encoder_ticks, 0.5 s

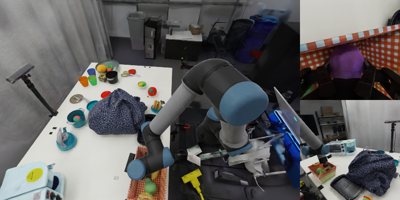R joints -156 -63 122 -134 -110 37, 373 224 32, -8 -41 -91, -17 -90 41, 54. Camera 316 527 910, 8 -68 -73, -99 -12 0
277,1331,3436,522,801,2474,54

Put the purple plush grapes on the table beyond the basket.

328,1227,3300,776,814,2525,14
